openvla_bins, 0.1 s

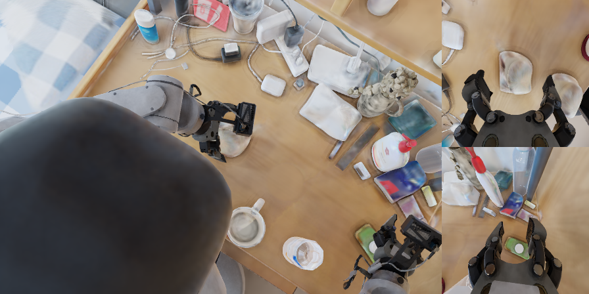R 389 165 910, 46 -62 63, 84 54 -9, 49. L 16 -27 1026, 53 21 82, -14 98 -16, 111. Camera 1056, 0 -17 -99

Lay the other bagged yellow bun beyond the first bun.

128 128 128 128 128 128 105 117 128 116 128 129 128 235
